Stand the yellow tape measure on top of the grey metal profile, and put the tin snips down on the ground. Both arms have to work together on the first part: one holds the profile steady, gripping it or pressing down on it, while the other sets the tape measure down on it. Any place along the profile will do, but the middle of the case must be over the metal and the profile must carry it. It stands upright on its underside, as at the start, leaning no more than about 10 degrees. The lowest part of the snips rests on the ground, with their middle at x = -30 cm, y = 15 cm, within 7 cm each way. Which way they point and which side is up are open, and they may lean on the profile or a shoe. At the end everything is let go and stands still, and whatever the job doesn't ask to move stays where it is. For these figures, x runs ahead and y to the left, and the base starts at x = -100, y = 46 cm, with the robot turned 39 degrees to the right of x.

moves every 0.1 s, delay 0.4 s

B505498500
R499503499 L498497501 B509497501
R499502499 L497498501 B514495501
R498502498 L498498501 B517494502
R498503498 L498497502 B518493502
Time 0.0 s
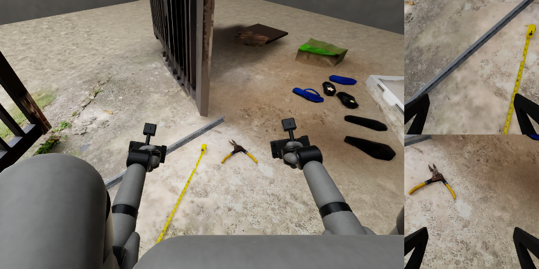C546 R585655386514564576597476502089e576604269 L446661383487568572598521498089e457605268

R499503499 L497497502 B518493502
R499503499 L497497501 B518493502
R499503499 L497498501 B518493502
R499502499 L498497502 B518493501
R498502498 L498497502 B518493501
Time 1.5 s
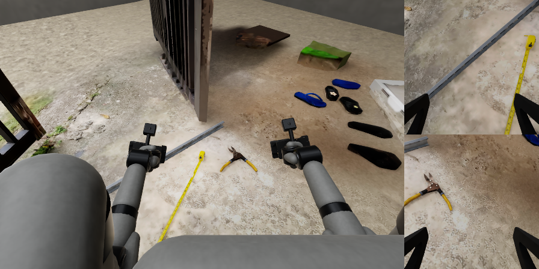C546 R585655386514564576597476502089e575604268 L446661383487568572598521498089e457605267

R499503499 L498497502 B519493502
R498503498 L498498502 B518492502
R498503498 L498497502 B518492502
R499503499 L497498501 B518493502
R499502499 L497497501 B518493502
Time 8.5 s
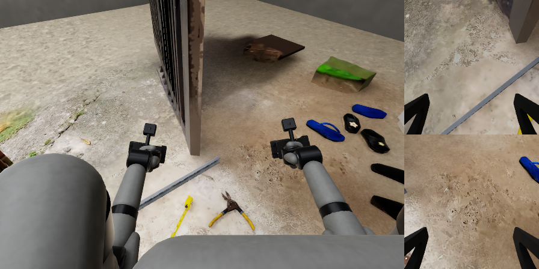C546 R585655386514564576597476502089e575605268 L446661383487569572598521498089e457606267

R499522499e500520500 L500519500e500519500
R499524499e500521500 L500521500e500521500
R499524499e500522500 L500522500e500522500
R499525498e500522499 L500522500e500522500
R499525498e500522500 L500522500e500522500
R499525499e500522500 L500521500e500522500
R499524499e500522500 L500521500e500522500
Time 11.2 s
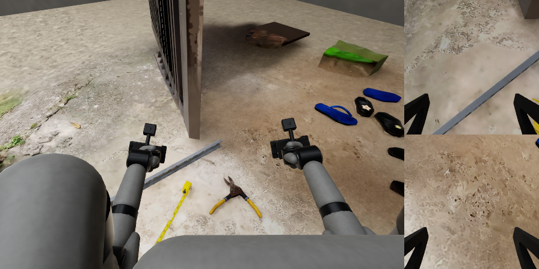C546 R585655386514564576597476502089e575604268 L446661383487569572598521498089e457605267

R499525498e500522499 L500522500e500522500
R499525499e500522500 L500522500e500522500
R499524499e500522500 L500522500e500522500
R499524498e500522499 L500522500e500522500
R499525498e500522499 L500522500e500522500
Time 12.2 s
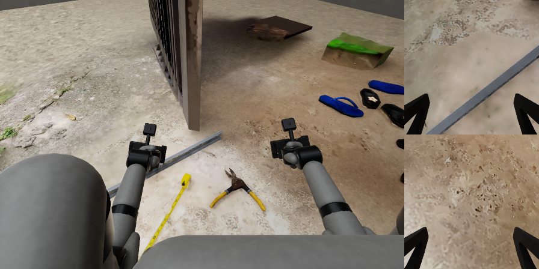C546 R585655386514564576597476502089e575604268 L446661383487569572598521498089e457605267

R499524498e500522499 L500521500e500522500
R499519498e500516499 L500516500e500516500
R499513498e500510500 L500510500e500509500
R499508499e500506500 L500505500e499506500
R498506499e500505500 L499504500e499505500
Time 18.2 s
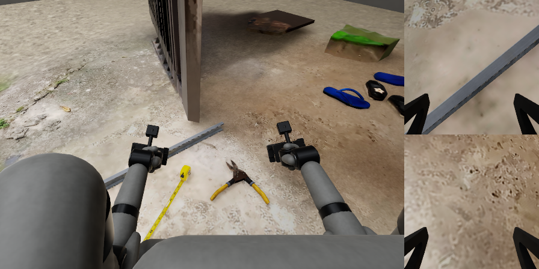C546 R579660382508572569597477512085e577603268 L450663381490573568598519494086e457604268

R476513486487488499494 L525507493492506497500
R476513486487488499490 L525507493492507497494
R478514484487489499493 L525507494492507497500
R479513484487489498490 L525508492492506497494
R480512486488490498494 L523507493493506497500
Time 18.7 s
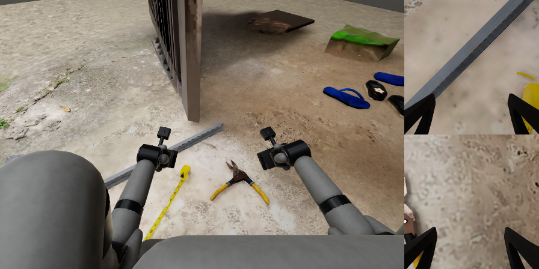C546 R563666374493587549591485539066e581599273 L464666377502582557597512479074e456603270

R488507492492493499500 L516505496495504497500
R491506494494495499494 L513504496496503498500
R489507493494494499494 L513504495496503498500
R487508492493494500500 L516505495496504498500
R491506494495495499500 L512504497496503498500
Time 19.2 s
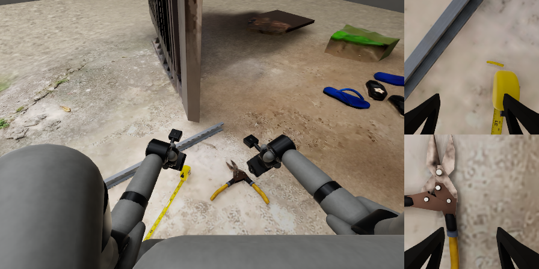C546 R553671367488594531583493555054e581595279 L472669374509587548595507470066e456601273

R494503497496496499500 L510503498497502498500
R494504496496497499500 L509502498498502498494
R495505495496497499500 L510503497498502498494
R494505495497497500500 L510504496497502499500
R494505495497497500500 L509503496497502499500
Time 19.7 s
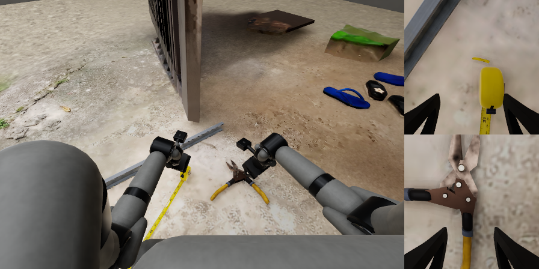C546 R548673364486597521578498562049e580592283 L476670373512590542594503466065e457600276

R496504496497498499500 L509501498
R497503498 L505501499
L504502498
R501502499 L504502498
R501503498 L504502498
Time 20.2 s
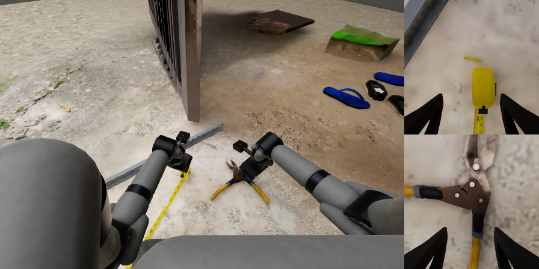C546 R545675362485598516576501565049e579590285 L479671372514591540593502464060e457599277

R501503498 L504503498
R501503498 L504502498
R501503498 L503502499
R501503498 L502502499
R500502499 L502502499
L502501499
L502501499
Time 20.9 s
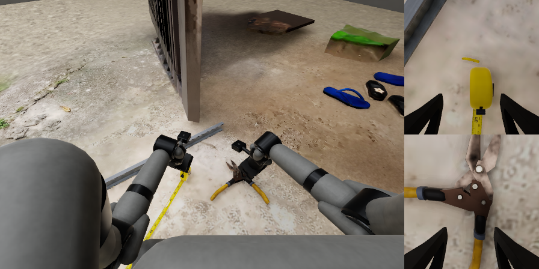C546 R545675363486598516576501565049e578590286 L480671372514591539593501463060e458599277

L502501499
L502502499
L502502499
L502501499
L502501499
L502502499
L501502499
L502501499
L502501500
L502502499
L502501500
hold
L502501500
L502501500
R502503500 L503504500
R505505499 L504506499
R506506499 L504507499
R506507500 L504507501
R507508499 L503508500
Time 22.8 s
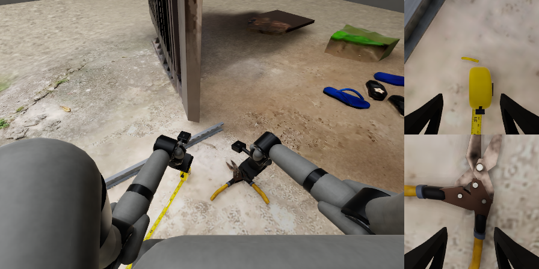C546 R545675362486598515576501565049e578590286 L480672372515591539593501463060e458599277

R507508499 L502508500
R506507499501499500500 L502506501
R505508499 L501507501
R504508499 L501507501
R502509499 L501508500
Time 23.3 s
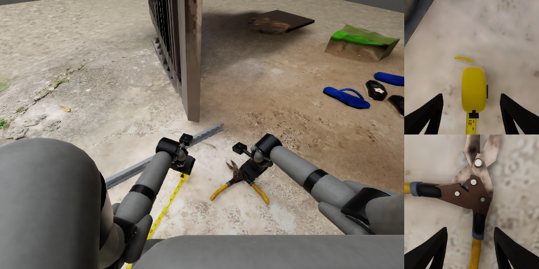C546 R546677362486598515575501566049e578590286 L482675371516591538593499463060e459599278

R501509499 L502508501
R500508500 L502508501
R500508501 L500507501
R500509500 L499506502
R500509500 L498506502
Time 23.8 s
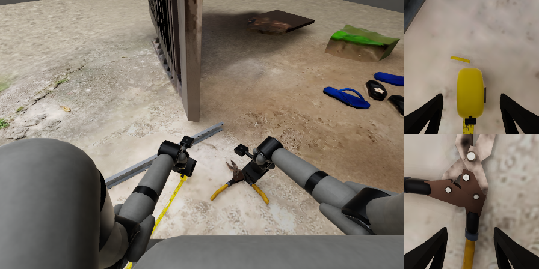C546 R549680362487598516574499567049e578590286 L483679371516591538593499463060e461600278

R499509500 L498506503
R499508499 L498504503
R499507499 L499504503
R499508499 L498505503
R500509499 L498506502
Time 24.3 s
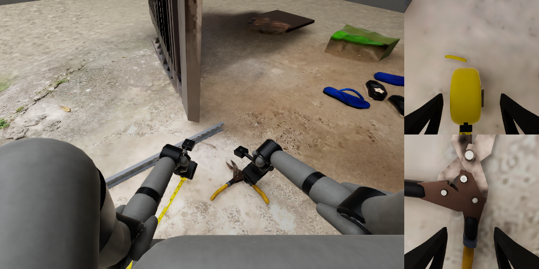C546 R549684363487598516574499567049e576590287 L484682370516591537593499463060e462600279

R499508499 L497504503
R499507499 L497503504
R499507499 L497503504
R500505499 L498502503
R500503499 L498500502
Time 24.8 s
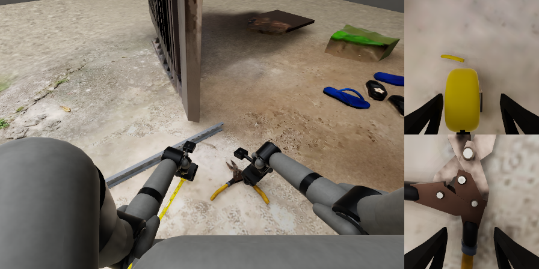C546 R549686363487598516575499567049e574591287 L484684370516592537593499462060e463599280

R499503499 L497499503
R499503499 L497500502
R499503499 L497501502
R500503499 L497501502
R500503499 L497500503
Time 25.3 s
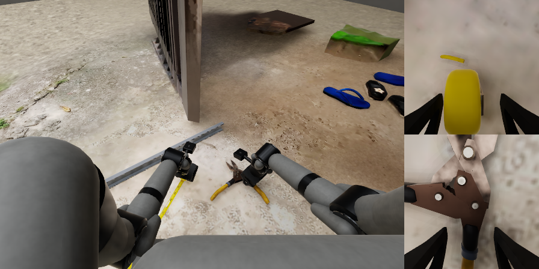C546 R549687363487598516574499567049e573591288 L484685370515591537593500463060e464599280

R500503499 L497499503
R500502499 L497500503
L497500502
L497499503
L497500502
R500502499 L497501502
R500502499 L497501502
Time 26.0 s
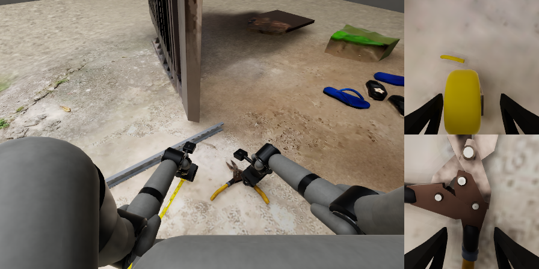C546 R549687363487598516575499566049e573591287 L484685371515591538593500463060e463599280

L498499503
L497499503
L497500502
L497500502
L497501502
L497501502
L497500503
L497500502
L497500502
L497500502
L497501502
L497498502
L498494502
L499487501
L499483499
L497477498
L498474496
L494481500500499501500
L490492502
L490501499
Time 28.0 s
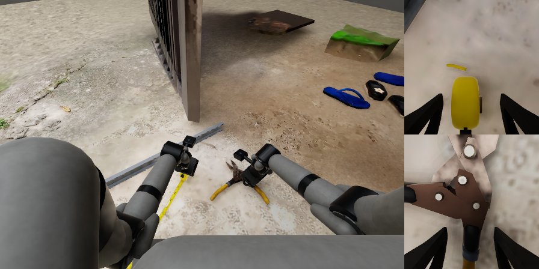C546 R549687363487598516575499566049e573591287 L485674372517591539593499463060e462599279

L494502499
L497502499
L497502499
L497501499
L497501500
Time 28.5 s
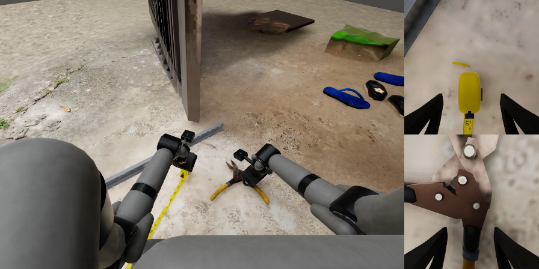C546 R549687363487598516575499566049e573591287 L484670372516591539593499463060e460600278

L497502500
L497502499
L497501500
L497502499
L497502499
L497501500
L497501500
L497502499
L497502499
L497502499
L497502500
L497502500
L498501500
L498501500
L498501500
L498501500
L497501500
L498502499
L498502499
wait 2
L498503500500491500500
L498504500500483500500
L504506498500481499500
L511505498500483498500
L507505499500482499500
L503504500500481499500
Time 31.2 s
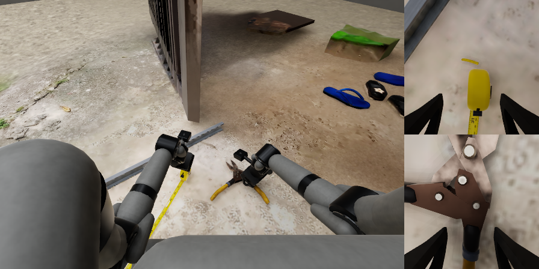C546 R549687363487598516575499566049e573591287 L478671373508591541597502476060e463601277

L505505499500481499500
L504506500500481500500e546498502
L505505500500482499500e547494505
L510504500501482498500
L508503501501482499500
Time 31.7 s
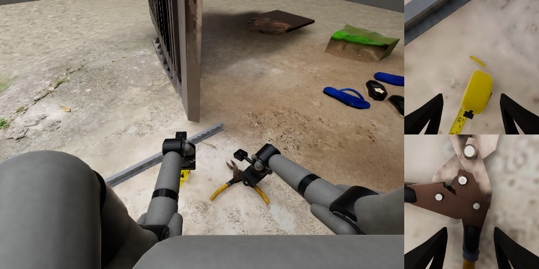C546 R549687363487598516575499566049e573591287 L480673372496591541600500509060e480603277

L504504501500481499500
L503503501500481500500e538473519
L508501503501482499500
L510498508502484497500
L508495507502490500500
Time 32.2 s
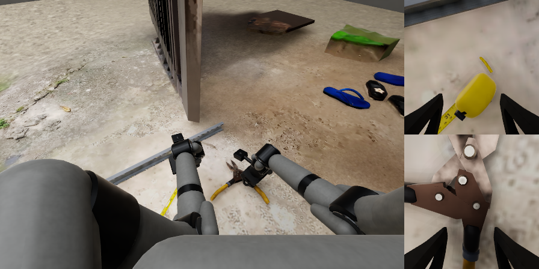C546 R549687363487598516575499566049e573591288 L479676371482591537591500542060e497597281

R500498499 L500500500500500500500 B500500500
R498492502 L500500500500500500500
R500495502 L497495503
R500497503 L497494504
R501497503 L500497503
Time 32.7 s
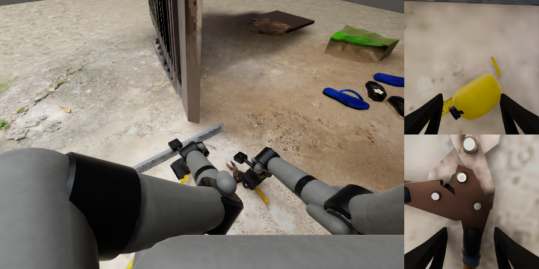C546 R549692361486598515575500566049e571592288 L481682370477592532580499560060e505587290

R500497503e507507498 L500496503e508512493
R500497502e507507497 L500497502e508512493
R502501501 L500504498
R503503498 L505508494
R504502499 L503504496
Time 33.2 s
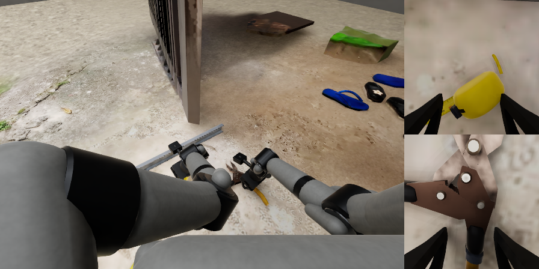C546 R548690363486598516575500566049e571591288 L478679371475591534581500559060e504585291

R502501500 L502498498
R502501500 L503494498
L503482500
L505474499
R499496501 L504479498499506500500
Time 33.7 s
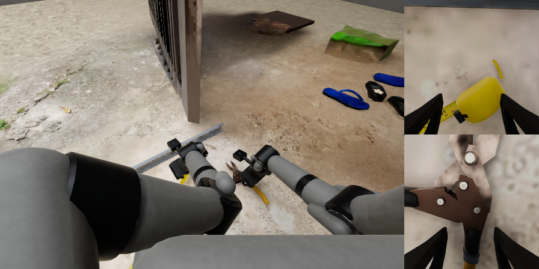C546 R548689363486598517575500566049e570590288 L478679370476591533581500559060e506586289

R497493501 L504486501500512501500
R499494503 L503496500500516500500
R501496502 L501502494499517500500
R501497502 L498503493499517501500
R501497503 L500502496500518501500e477521483
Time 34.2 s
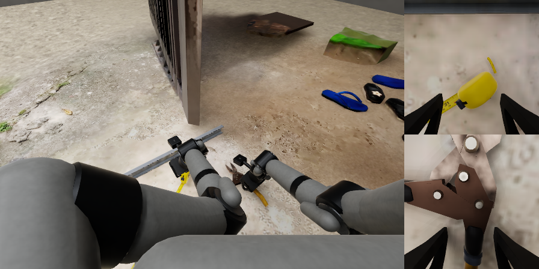C546 R549695362486598515575501566048e567591290 L481674372481591537587498549060e506592284

R501498502 L500502498500518501500e472520485
R501497502 L498503498500517501500
R501498501 L498503498499517501500
R502498501 L500500501500518501500
R502498501 L500498502501518501500
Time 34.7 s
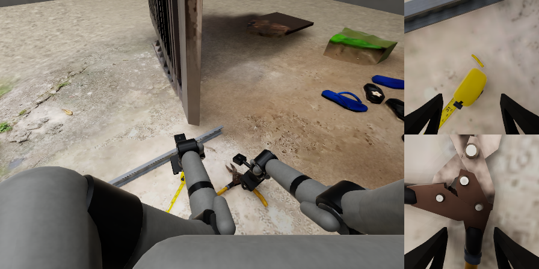C546 R549695362486598516575500566048e567591290 L483674371492591541598499522060e500599278

R502497502 L498498502501518502500
R502497502 L498499501500518502500
R501498502 L498499500500518501500
R501498501 L498498501500514501500
R502498501 L498498502501510501500
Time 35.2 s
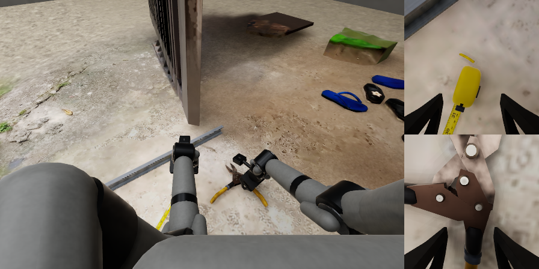C546 R549695362486598516575500566048e567591290 L484676371505591542600499491060e487605273

R502497502 L501497503501506500500
R501497502 L502497502
R501498502 L502498501
R501498501 L503498501
R501498501 L503498501
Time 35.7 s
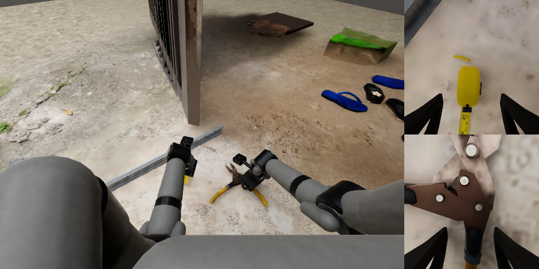C546 R549695362486598516575500566048e567591290 L483677370512591540595500470060e477606272

R502498502 L503498501
R502498501 L503498501
R501498501 L503498501
R501497502 L502498501
R501497502 L501498501
R502497502
R502498501
R502498501
R501498501
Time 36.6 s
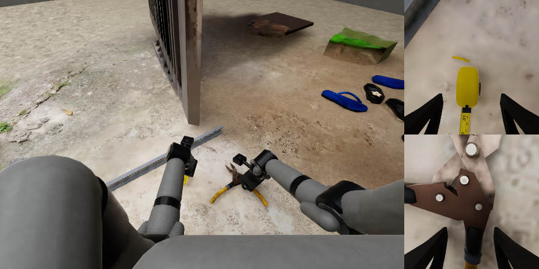C546 R549695362486598516575500566048e567591290 L483676371512591540596500470060e479605273

R501498502
R501498502
R501497502
R501498501
R501497501
R502497502
R502498502
R501498502
R501498501
R501498501
R501497501
R502497502 L499500501500492500500
R502498502 L498502501500484500500
R501498501 L500503500500480500500
R501498501 L503507496499481499500
R502498501 L502508497499481499500
R501497502 L501506498499480499500
R501497502 L503504498499481499500
R501498502 L504504498499481499500
R502498501 L503505498499481499500
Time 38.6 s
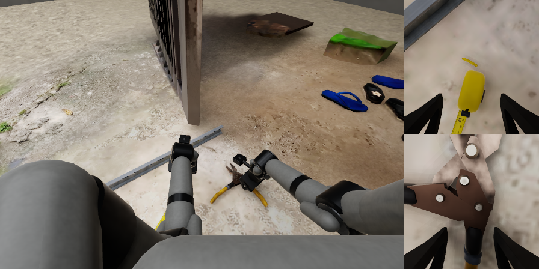C546 R549695362486598516575500566048e567591290 L481677372498590543600502502060e490603276

R501498501 L503504499499481499500
R502498501 L503501502500481499500
R501497502 L504500502500481499500
R501497502 L504501501500481499500
R501498501 L503501500500482499500
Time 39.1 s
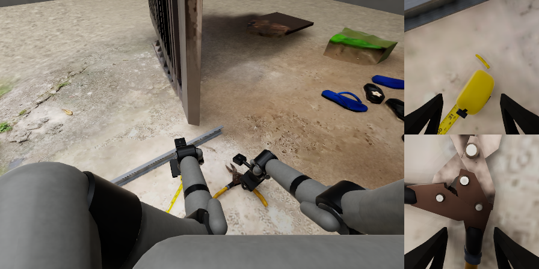C546 R549695362486598516575500566048e567591290 L480680371485590540595502532060e500596282

R502498501 L504499502500482499500
R502498501 L507492506503485498500e499460535
R503502501 L509491511503490499500e498476525
R506507499 L510493513500496500500e500488516
R507509498 L506496511503494498500
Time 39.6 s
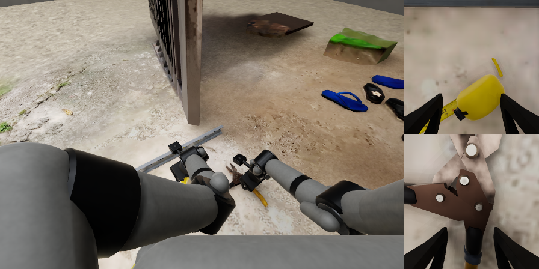C546 R548693362486598516575500566048e569592289 L479683369473591532578501562060e502584293

R504508499 L502501505503494499500
R501504499 L503505496
R502502499 L505505494
R502502498 L504504495
R502502498 L503503496
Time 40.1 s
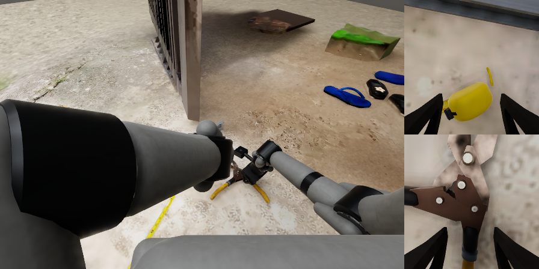C546 R549684364486598516575500566048e575590287 L479671374471589534569495572060e502566302

R502502498 L503503497
R501502499 L503503497
R501502499 L503503496
R500502499 L502503496
L503503496
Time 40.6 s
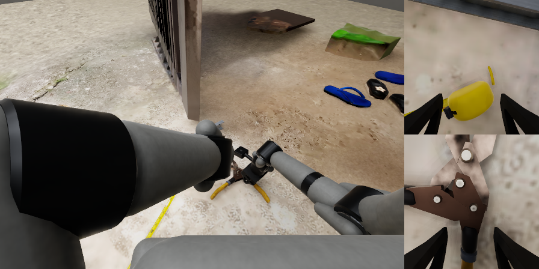C546 R549684363486598516575500566048e575590287 L480672373471590533569495572060e502566302

L503503496
L503503497
L503503497
L503503496
L502502497
L503503496
L503503496
L503503497
L503503497
L503503496
L502503496
L503503496
L503503496
L503503497
L503503497
L503503496
L502502497498502500500
L503501496497503500500
L504498497497507500500
L505497497497510500500
L505495499496514500500
L505493500496518500500
L504496500498519500500
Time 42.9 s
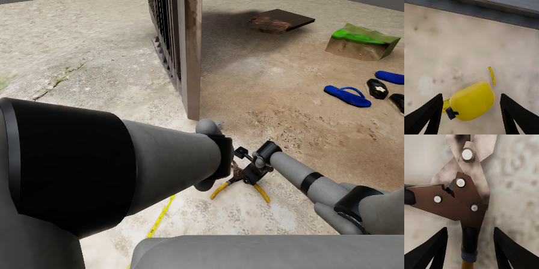C546 R549684363486598516575500566048e575590287 L479671372471590533572498569060e502564302

L503499500499519499500
L504500499499519499500
L504501497499519499500
L505501498500519499500
L503501499500519500500
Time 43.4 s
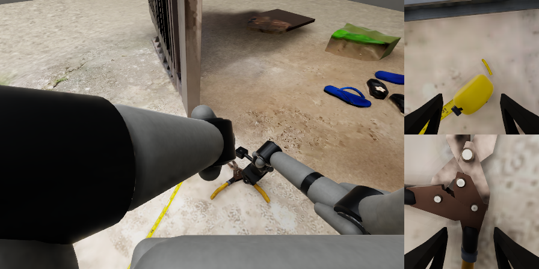C546 R549684363486598516575500566048e575590287 L480669373483591538592501540060e502558303

L504501499500519499500
L504502498499519499500
L504502497499519500500
L504502498500519499500
L504503497500519499500
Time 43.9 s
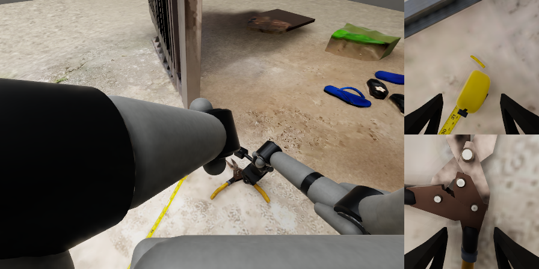C546 R549684363486598516575500566048e575590287 L481669372496591541600500508060e503555303

L503503496499519500500
L504504496499515499500
L503504497499511499500
L503504497499506500500
L502504497
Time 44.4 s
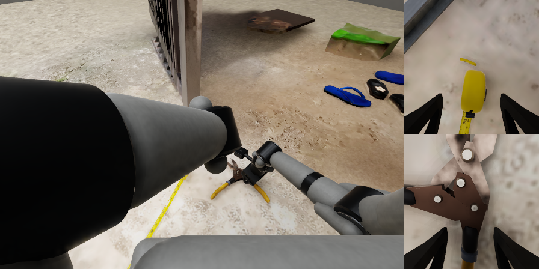C546 R549684363486598516575500566048e575590287 L482668372512591539596500471060e503555303

L502504497
L502503498
L502503498
L502503498
L502503498
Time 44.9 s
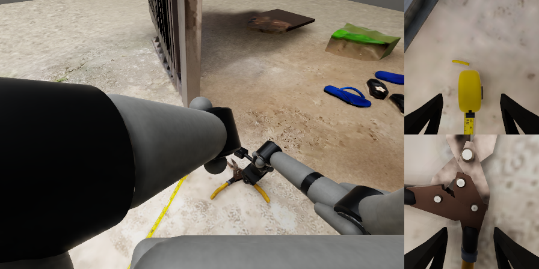C546 R549684363486598516575500566048e575590287 L483669372515591538593499464060e503555303

L502503498
L502503498
L501503498
L500503498
L500502499
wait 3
L500504500
L500507500
L501510499501499499500
L499510499
L496509499
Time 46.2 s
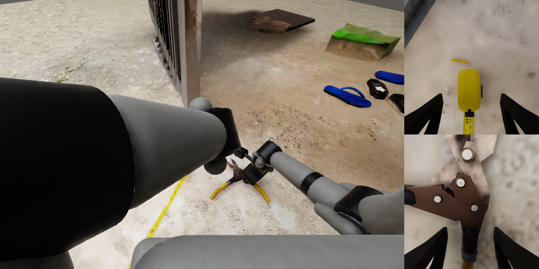C546 R549684363486598516575500566048e575590287 L483669371515591537593499464060e502555303

L497508501
L499508502
L498508501
L498509500
L498509501
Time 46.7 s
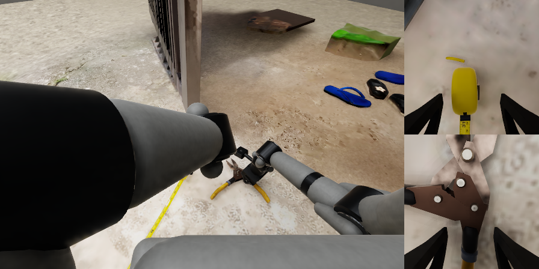C546 R549684363486598516575500566048e575590287 L484673371517591537593498463060e501558303

L498509500500498501500
L498507500
L498507499
L498508500
L498510499
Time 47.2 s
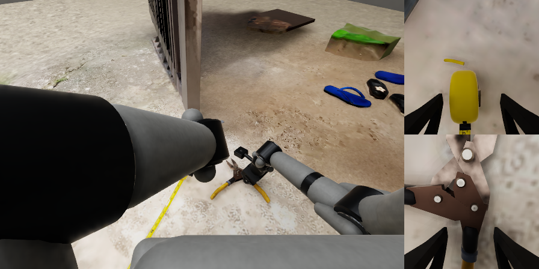C546 R549684363486598516575500566048e575590287 L484677371516591538593499463060e499561303

L498507498
L497506498
L498505500
L497506500
L498507499
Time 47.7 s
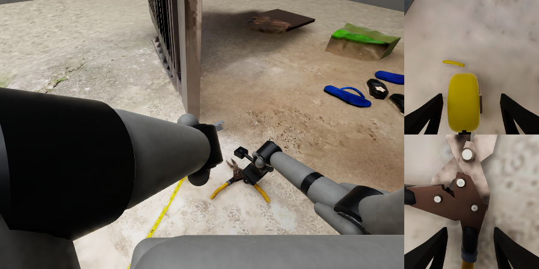C546 R549684363486598516575500566048e575590287 L484679371516591538593499464060e496563303

L498505499
L498503499
L498501500
L498501500
L498501500
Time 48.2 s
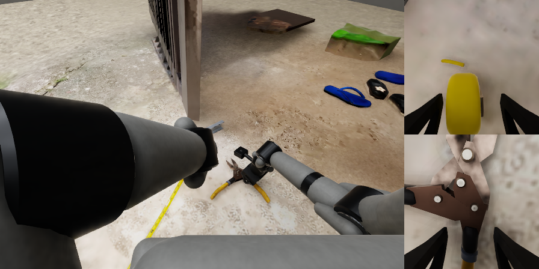C546 R549684363486598516575500566048e575590287 L484681371516591538593499464060e495565303

L498501500
L498501500
L498501500
L499502499
L499502499
hold
R500501500500500500489 L497501501500500500492
R500501500500500500489 L494501502500500500492
R500501500500500500460 L495501502500500500460
R500501500500500500463 L499501501500500499460
R500501500500500500478 L503501500500500499464
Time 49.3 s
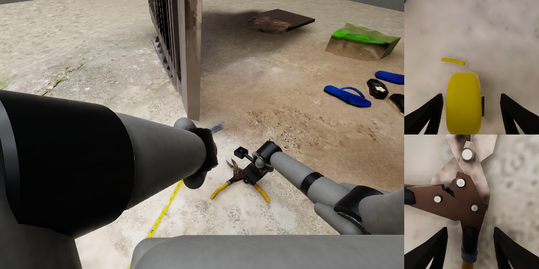C546 R549684363486598516575500566043e575590287 L484681371515591538593499464056e495565303

R501501500500500500483 L502501500500500499471
R501501500500500500483 L502501500500500499471
R501502499500500500483 L502501500500501499471
R501499499 L502498500
R501496500 L503495500
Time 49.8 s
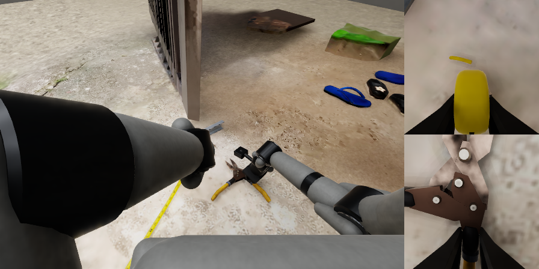C546 R549684363486598516575500566018e576590287 L482681372515591538594500465030e494565303

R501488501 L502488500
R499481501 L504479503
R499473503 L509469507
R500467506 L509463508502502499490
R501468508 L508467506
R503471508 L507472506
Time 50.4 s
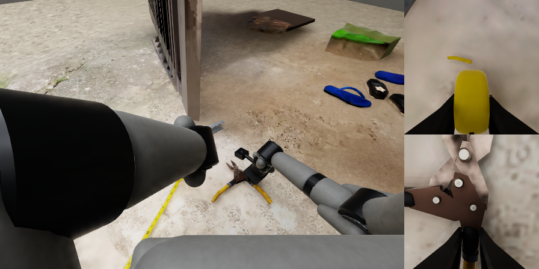C546 R549681360486598514575501566018e579590286 L479677370513592537594500467030e498560303

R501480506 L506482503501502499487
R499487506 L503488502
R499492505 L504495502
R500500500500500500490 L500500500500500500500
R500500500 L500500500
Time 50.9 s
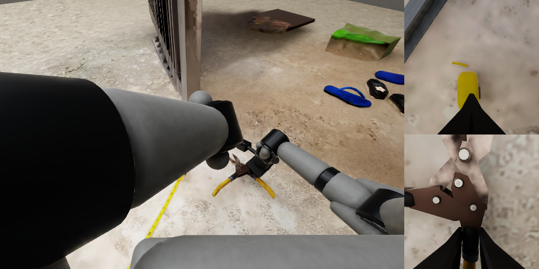C546 R550670361486598514575501566018e583588285 L480664371514591538594500466000e503551303

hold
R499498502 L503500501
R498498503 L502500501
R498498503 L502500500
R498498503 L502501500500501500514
